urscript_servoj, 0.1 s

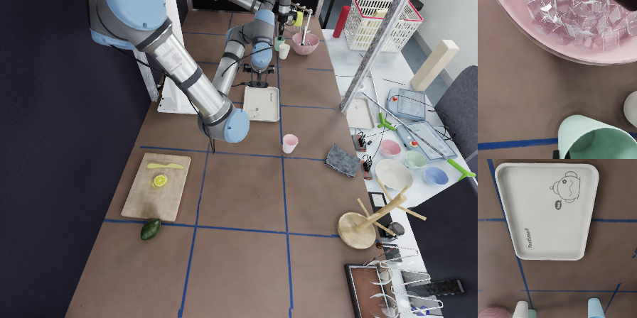R joints 47 -41 107 -249 225 -2, 438 -107 300, 1 69 -72, -100 1 -1, 88. L joints -72 -107 -67 -120 -138 -30, 618 649 78, 0 -12 -99, -2 -99 12, 6. Camera 380 -1115 1004, -1 56 -83, 100 5 2
servoj([0.8124, -0.7141, 1.8709, -4.3433, 3.9283, -0.0347]) # right
rq_move(0) # right
servoj([-1.2498, -1.8664, -1.1771, -2.0884, -2.4152, -0.5199]) # left
rq_move(238) # left

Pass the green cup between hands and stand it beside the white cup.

servoj([-1.2476, -1.8658, -1.1825, -2.0813, -2.4086, -0.5188]) # left
rq_move(149) # left
